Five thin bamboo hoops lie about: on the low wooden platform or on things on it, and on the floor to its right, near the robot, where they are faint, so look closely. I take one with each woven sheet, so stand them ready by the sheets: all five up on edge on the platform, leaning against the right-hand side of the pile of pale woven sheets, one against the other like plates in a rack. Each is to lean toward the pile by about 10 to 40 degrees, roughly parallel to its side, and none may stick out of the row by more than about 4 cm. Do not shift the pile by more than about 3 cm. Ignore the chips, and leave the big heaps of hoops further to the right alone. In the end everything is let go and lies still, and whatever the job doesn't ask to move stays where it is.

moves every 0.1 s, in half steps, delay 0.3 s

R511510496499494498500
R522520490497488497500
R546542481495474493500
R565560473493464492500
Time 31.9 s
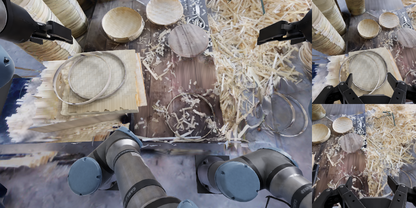C569 R580581326502588547600499498087 L427582330504588548600498496088

R593584463492450488491
R613604453488438485491
R632620447488428483486
R642630441487422481486
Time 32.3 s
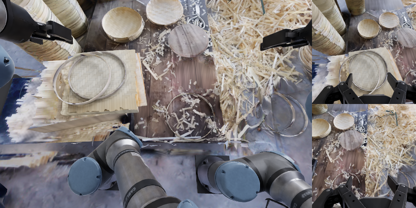C569 R586586324499589545600496509087 L427582330504588548600498496088

R650634438487420481489
R651638435487418481490
R653638435484418480490
R655640434484416480491
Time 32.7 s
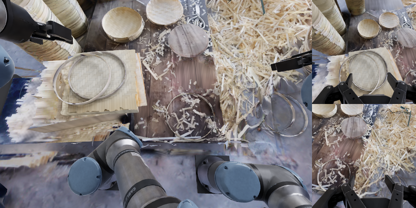C569 R600599319494592540593491534076 L427582330504588548600498496088

R655640434484416480490
R655640434484416480491
R654640432485416482490
R654642432485416482491
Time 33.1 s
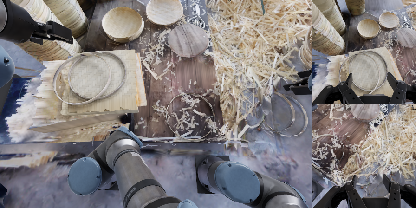C569 R618615311490595531575487565067 L427582330504588548600498496088

R656642432484416480489
R657640433484416480490
R657640433484416480489
R657640435484416480491
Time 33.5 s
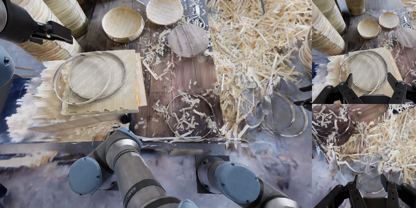C569 R637632303489597520547487587058 L427582330504588548600498496088

R650646438484414480489
R642652441484414478491
R622664448484414478490
R603672457484414478490
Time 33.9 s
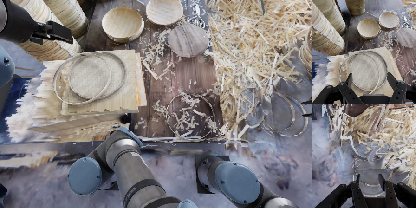C569 R655649296492599511513491599048 L427582330504588548600498496088

R573666467485422482491
R551656476486430484492
R531628485489446487495
R516602490492458490500
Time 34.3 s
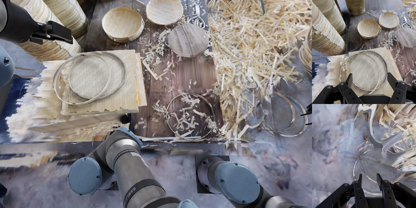C569 R671668290499600502477497597039 L427582330504588548600498496088

R507568495495472493500
R503540497497484497500
R502522499497492499500
R500512500
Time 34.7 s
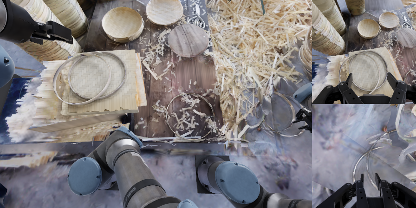C569 R676684287504600498454504589032 L427582330504588548600498496088

R500506500
hold
hold
hold
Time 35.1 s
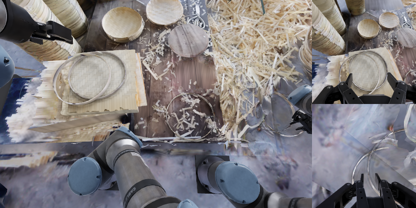C569 R676688287505600497450505586032 L427582330504588548600498496088

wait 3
R497516499501500497500
R496532495
R496548495
R497558492499500496500
R498554494
R501546496
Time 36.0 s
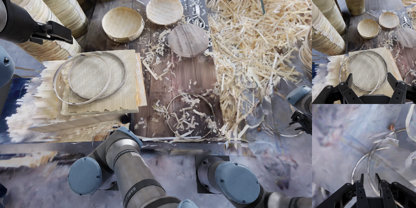C569 R676689287506600497449506586032 L427582330504588548600498496088

R499532498500500500467
R499518498500500500467
R499510498500500500467
R499504498
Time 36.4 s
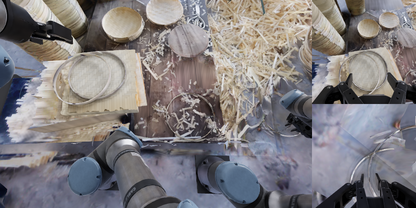C569 R676695286507600497449507586032 L427582330504588548600498496088

R499502498500500500481
hold
R499492498
R499482498
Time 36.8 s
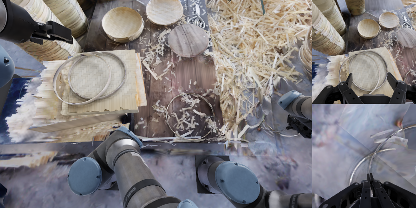C569 R676697286508600497449507586004 L427582330504588548600498496088

R499462498
R500442500
R501420502
R503402501
R501408502
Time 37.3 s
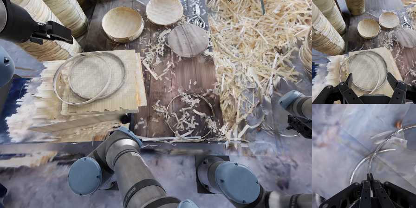C569 R676696286507600496449507586004 L427582330504588548600498496088

R501418502
R501442502
R501462502
R503476501
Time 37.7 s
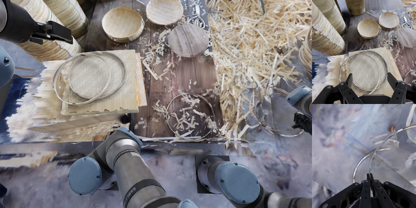C569 R676686286507600496449507586004 L427582330504588548600498496088

R503486501
R503492501
hold
hold
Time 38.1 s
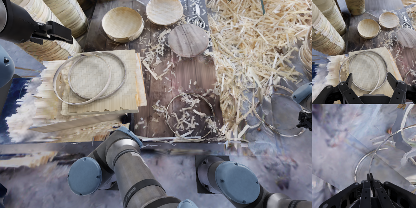C569 R675681286507600496449507586004 L427582330504588548600498496088

hold
hold
hold
hold
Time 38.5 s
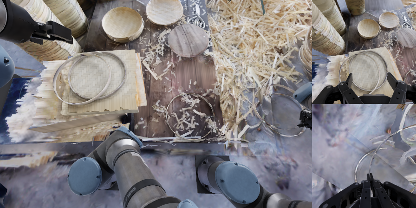C569 R676679286508600497449507586004 L427582330504588548600498496088

R498504501
hold
hold
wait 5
R486492503498504501496
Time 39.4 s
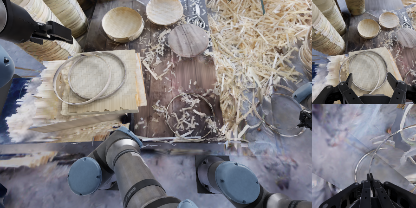C569 R676680286507600497449507586004 L427582330504588548600498496088

R473484508495506504496
R442466516491512505496
R415448524487518507496
R381428534482524509496
R351414540478530510496
R331404545475534513496
R318396550475538513496
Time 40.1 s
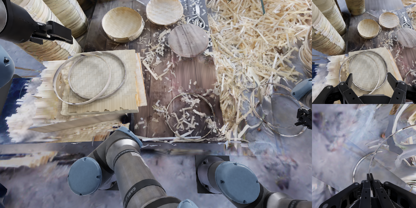C569 R669677288505600493453508588004 L427582330504588548600498496088

R313390552473540514496
R309388553473540514496
R307388554473540514496
R304388553471540515496
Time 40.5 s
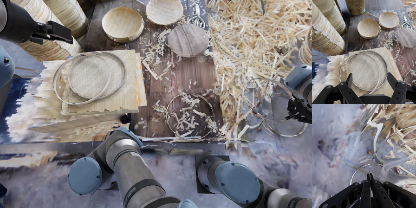C569 R650666294498599483465515592004 L427582330504588548600498496088

R304388553471540515496
R304388553471540515496
R303390554471542515496
R301394554469542515496
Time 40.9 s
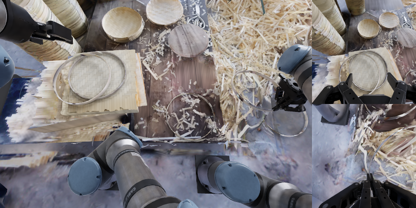C569 R627653300488596473479524595004 L427582330504588548600498496088

R297400556467546516496
R295406556466548517496
R291416558462552520496
R287424559461554520496
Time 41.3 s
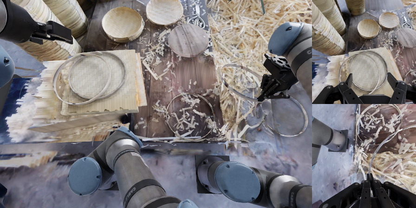C569 R603641307477590464494535593004 L427582330504588548600498496088

R286434560459558521496
R282442561455562522496
R280450562454564525496
R278456562452566526496
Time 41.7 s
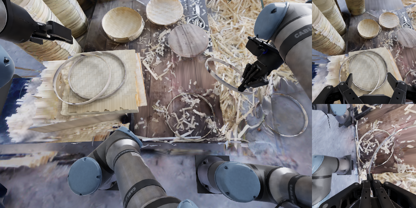C569 R575630314459581457512551585004 L427582330504588548600498496088

R278462562452568526496
R278464562450568526496
R277468560450570526496
R277468560451570528496
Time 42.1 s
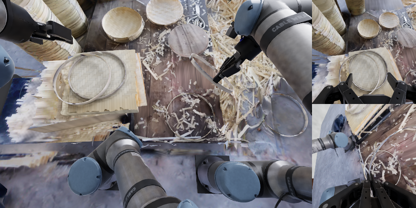C569 R552624321442569457525566571004 L427582330504588548600498496088

R279468560451568528496
R289468558453566528496
R335472542461550522496
R350474539465546521496
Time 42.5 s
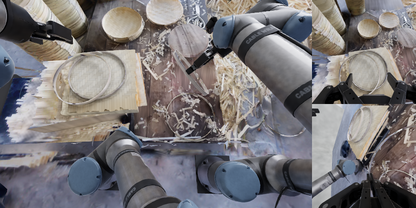C569 R525621329424554465535581547004 L427582330504588548600498496088

R380478526471536519496
R379480529472536516496
R393482521476532515496
R385494518478530514496
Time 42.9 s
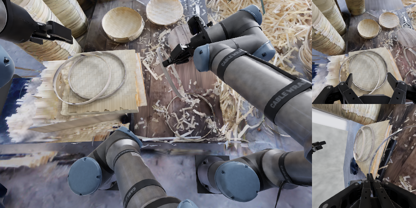C569 R503618336412541476536590524004 L427582330504588548600498496088

R376506517479528514496
R382524508484520510496
R390538501490514508496
R411538496493508505496
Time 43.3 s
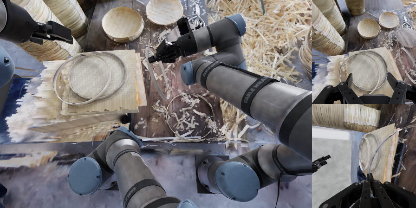C569 R489617339407534485533594510004 L427582330504588548600498496088

R428532496497504503496
R452522496
R470512500
R483506500
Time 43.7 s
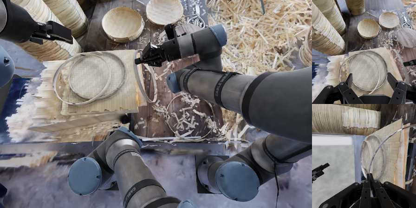C569 R476620340405530490530595502004 L427582330504588548600498496088

R492502501
R496500501
hold
hold
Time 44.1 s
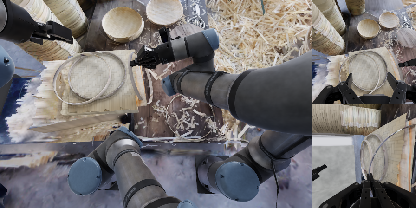C569 R471622339405530490530595501004 L427582330504588548600498496088

hold
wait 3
R500500500500500500518
R500500500500500500518
R518494502500500500521
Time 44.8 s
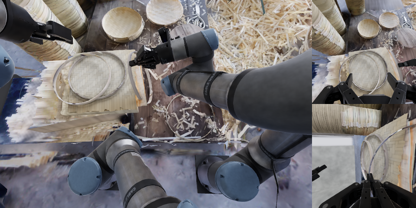C569 R471622339405530490530596502004 L427582330504588548600498496088

R533490503500500500521
R568490495502500493517
R599490486502500487509
R613520449504500463507
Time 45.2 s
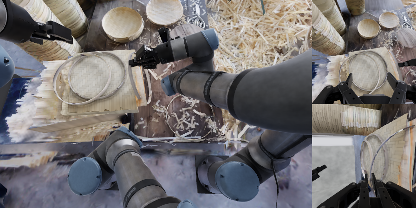C569 R471622340405530490530596502018 L427582330504588548600498496088

R620550415505500443507
R615582382507500425500
R612606360510498414500
R607620347509498407500
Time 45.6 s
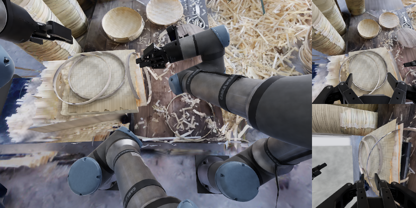C569 R482622337408538491538592503031 L427582330504588548600498496088

R605626343510496403500
R599632350509498401500
R596634359511498400500
R585644381512498402500
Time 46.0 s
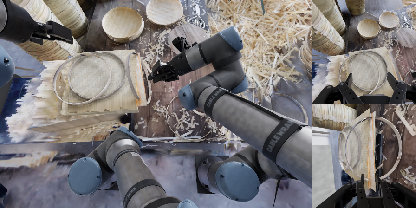C569 R493633323424565493564576505031 L427582330504588548600498496088

R574650399513498404500
R557646429511498413500
R542640451510498420500
R528616471509498437500
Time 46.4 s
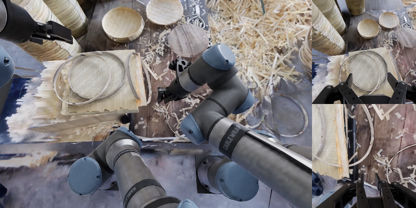C569 R504649306457590495590544508031 L427582330504588548600498496088

R519594483508500450500
R512564492506500468500
R509538495503500480500
R506522498500500489500
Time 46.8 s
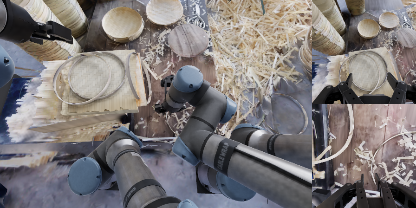C569 R509666299489599498599511510031 L427582330504588548600498496088

R504512499
R502506499
hold
hold
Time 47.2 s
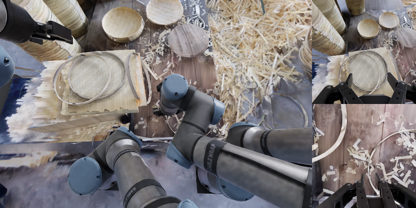C569 R510672298499600500600501510031 L427582330504588548600498496088

hold
hold
hold
R500510500
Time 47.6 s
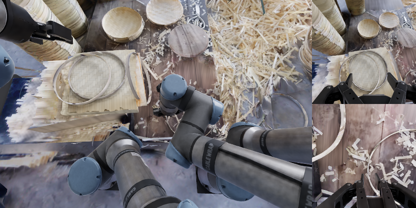C569 R511672298500600500600500510031 L427582330504588548600498496088

R500522500
R500540500
R502556499
R502556499
R502552499
R502542499
R502534499
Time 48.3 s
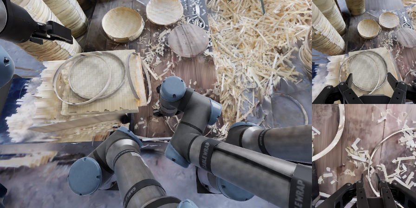C569 R510676298500600500600500510031 L427582330504588548600498496088

R501522497500500500468
R501514497500500500468
R501508497500500500468
R502504499
